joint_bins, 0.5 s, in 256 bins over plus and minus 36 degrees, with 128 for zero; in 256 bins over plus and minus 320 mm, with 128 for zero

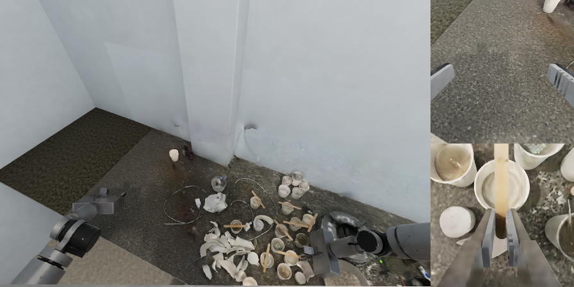R joints 144 -48 -38 72 -56 10 -77, 296 -361 80, 8 36 -93, 98 -22 0, 9. L joints -79 -90 105 -98 23 43 -25, 501 445 216, 74 4 -67, 3 -100 -2, 77. Torso joints 198. Base. Camera 81 -1 956, 71 0 -71, 0 -100 0

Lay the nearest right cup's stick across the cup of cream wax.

132 129 122 127 132 129 122 0 128 128 128 128 128 128 128 253 128 128 128 128
